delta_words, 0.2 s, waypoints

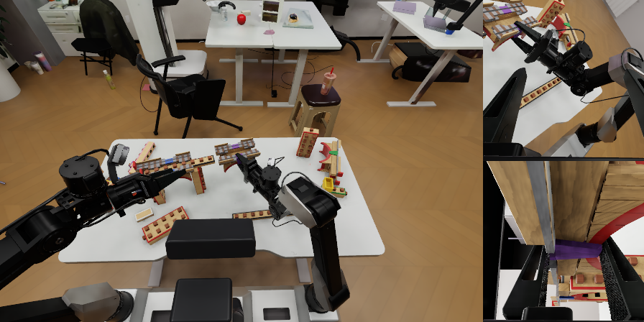R -5 640 522, -60 0 80, 0 100 0, 38. L -160 434 312, 73 19 65, 60 -63 -49, 83. Camera 804, 1 78 63, 100 -1 0

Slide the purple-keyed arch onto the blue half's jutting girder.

R left 14 up 4 near 4 tipaway 1 ccw 1 tipright 1 close 38 L left 1 near 1 tipaway 0 open 1
